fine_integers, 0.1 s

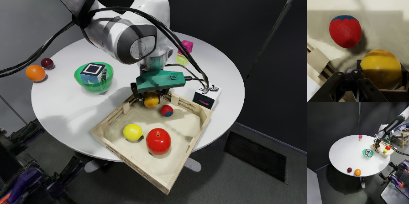R 593 -198 29, 0 0 -100, -72 70 0, 54. Camera 246 -426 462, 59 37 -72, 55 -83 2
59266,-19832,2932,12256,-28920,49,5443

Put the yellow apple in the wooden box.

58640,-19602,4069,12245,-28920,50,7710
